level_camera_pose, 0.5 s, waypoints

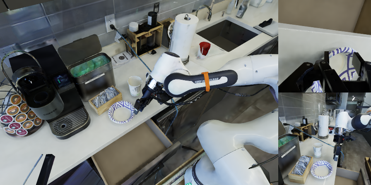R -4 737 477, -43 86 -29, -55 -50 -66, 45. Camera 1021, 0 77 63, 100 0 0
R499684369457586471445450434045

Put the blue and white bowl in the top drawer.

R498686388437573472436431466044
